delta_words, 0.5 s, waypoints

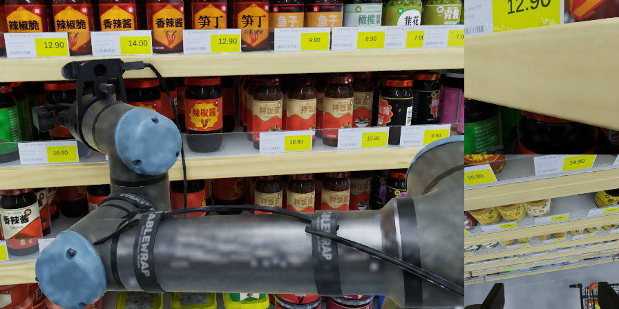R 996 359 733, 0 87 49, 100 2 -2, 88. L -284 149 796, -59 -2 80, 80 -1 59, 67. Camera 236, 0 29 96, 100 1 0

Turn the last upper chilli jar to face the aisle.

L right 3 up 3 away 1 cw 15 close 13
